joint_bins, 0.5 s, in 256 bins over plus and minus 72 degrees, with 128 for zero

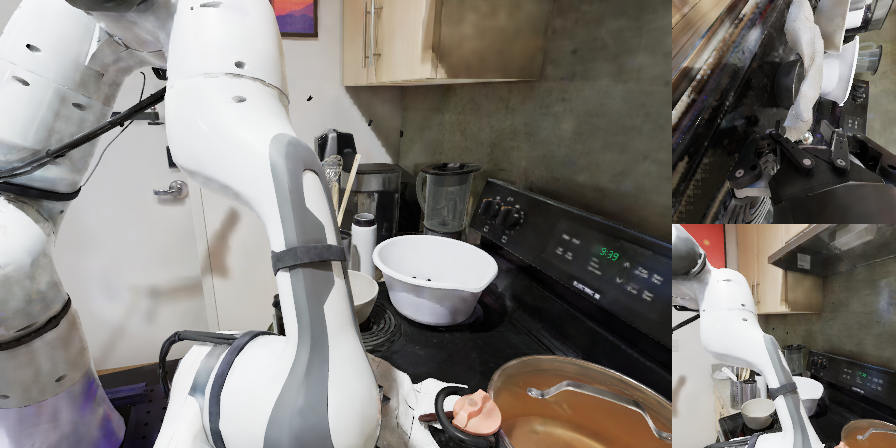R joints 12 30 -54 -151 107 100 -74, 420 -152 45, 75 46 -48, 41 25 88, 74. Camera 230 -491 492, 33 88 -34, 93 -36 0

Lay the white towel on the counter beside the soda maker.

127 130 129 128 129 126 127 173
